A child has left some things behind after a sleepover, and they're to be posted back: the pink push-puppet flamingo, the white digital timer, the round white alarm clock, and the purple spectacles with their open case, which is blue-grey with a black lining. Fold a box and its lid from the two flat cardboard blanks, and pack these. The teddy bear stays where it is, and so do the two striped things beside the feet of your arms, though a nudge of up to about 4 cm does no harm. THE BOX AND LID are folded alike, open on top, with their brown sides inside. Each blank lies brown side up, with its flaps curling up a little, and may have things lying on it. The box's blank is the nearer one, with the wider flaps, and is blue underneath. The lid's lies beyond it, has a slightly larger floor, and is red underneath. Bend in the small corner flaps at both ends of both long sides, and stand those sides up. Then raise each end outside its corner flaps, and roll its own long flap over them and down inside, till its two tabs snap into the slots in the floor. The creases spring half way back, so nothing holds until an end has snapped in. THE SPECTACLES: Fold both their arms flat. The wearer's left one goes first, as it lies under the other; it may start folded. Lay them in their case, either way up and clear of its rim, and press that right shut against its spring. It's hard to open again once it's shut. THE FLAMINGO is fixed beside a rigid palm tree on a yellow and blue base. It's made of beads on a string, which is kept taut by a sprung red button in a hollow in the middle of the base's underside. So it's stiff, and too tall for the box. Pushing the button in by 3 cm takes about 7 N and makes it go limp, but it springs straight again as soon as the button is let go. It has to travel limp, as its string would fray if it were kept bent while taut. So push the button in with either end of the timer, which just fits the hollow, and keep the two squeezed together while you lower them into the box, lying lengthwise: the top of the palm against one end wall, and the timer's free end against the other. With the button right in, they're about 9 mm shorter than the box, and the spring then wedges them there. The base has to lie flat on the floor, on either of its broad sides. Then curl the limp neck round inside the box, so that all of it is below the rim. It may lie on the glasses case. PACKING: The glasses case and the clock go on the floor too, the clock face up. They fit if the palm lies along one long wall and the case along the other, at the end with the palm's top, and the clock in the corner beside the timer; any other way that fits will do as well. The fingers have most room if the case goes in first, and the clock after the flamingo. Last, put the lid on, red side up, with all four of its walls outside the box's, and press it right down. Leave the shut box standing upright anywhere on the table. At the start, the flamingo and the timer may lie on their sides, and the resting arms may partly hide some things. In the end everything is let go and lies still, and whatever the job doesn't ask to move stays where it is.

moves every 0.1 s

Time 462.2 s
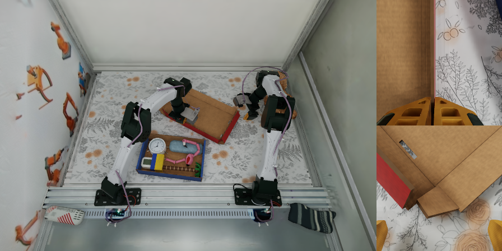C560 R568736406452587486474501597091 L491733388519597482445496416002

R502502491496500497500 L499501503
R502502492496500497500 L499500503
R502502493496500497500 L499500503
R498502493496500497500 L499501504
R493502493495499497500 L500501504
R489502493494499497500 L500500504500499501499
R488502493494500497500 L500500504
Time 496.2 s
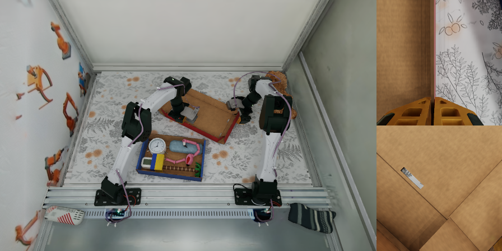C560 R560740403453588491479499598092 L490733389518597482447494415002

R484486482497497505500 L519495514508503492499
R484486482497497505500 L519495514508503492499
R484486482497497505500 L519495514508503492499
R484486482497497505500 L519495514508503492499
R484486482496497505500 L519495514508503492499
R484486482496497505500 L519495514508502492499
R484486482496497505500 L519495514508503492499
R484486483496497505500 L519495513508503492499
R484485484495497505500 L518495513507503492499
R484485484495497505500 L518495512507503492499
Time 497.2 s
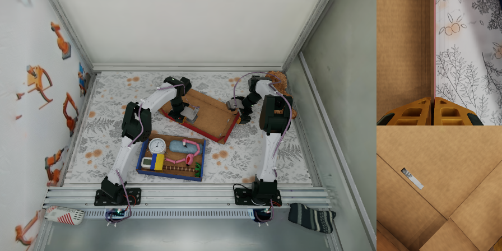C560 R560740403453588491480499598092 L490733389518597482447493415002

R483485485494497505500 L518496512507503492499
R483485485495497505500 L518496513507503492499
R483486484497497506500 L518496513507503492499
R485488484498498506500 L518495513507503492499
R484488483498497506500 L519495513508503492499
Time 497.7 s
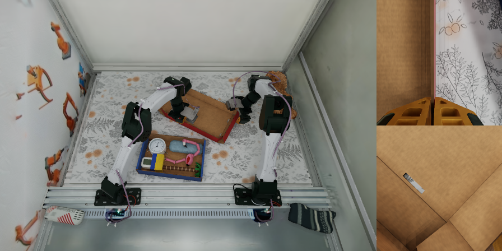C560 R559738403453588491479499598092 L490733389518597482447493415002

R484488483498497506500 L519495513508502492499
R485488483498497506500 L519495513507503492499
R485488484498497506500 L519495513507503492499
R485488484498497506500 L519495513508503492499
R486488484498497505500 L519495513508503492499
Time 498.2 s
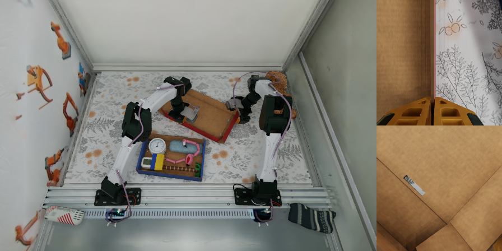C560 R559738402452587491480499598092 L490733389517597482447493415002

R486488484498497505500 L519495513508503492499
R486488484498497505500 L519495513508503492499
R486488484498497505500 L519495513508503492499
R486488483499496506500 L519495514508502492499
R486488482501496506500 L519495514508502492499
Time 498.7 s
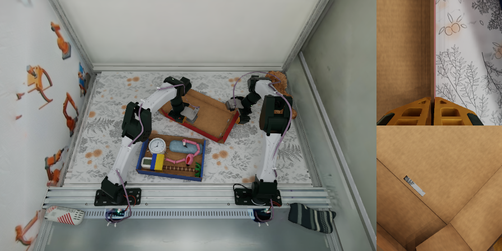C560 R558738402452587492480498598092 L490733389517597482447493415002

R486488481502495507500 L518495514508502492499
R488488481503495506500 L518495515508502492499
R489488482503495505500 L519495515508502492499
R490488483503495504500 L519495515509502492499
R491488483503495504500 L519495515509502491499
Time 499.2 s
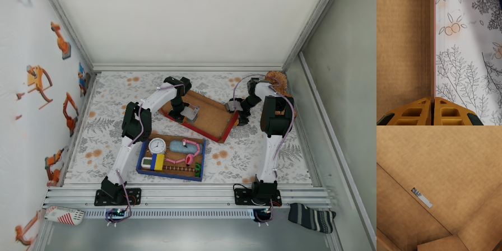C560 R556738400448585494479494598092 L490733389517597482447493415002

R492488484502496503500 L519495516509502491499
R493487486502496503500 L519495516509502492499
R495487488502496502500 L519495516509502491499
R495487488501496502500 L519495516509502491499
R495487488501496502500 L519495516509502491499
R495487488501496502500 L519495516509503491499
R495487488501496502500 L519495516509502491499
R495487488501496502500 L519495516509502491499
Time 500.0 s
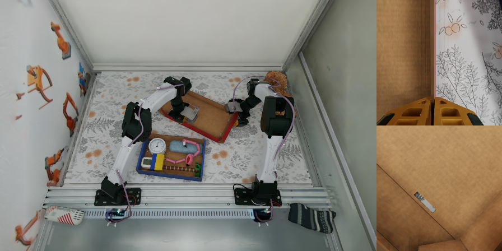C560 R555739399448585495479493597092 L490733389517597482447493415002

R495487488501496502500 L519495516509503491499
R495487488501496502500 L519495516509502491499
R495489490500497502500 L520495516509502491499
R495492491499497502500 L520495516509502491499
R495493491499497502500 L520495516509501491499
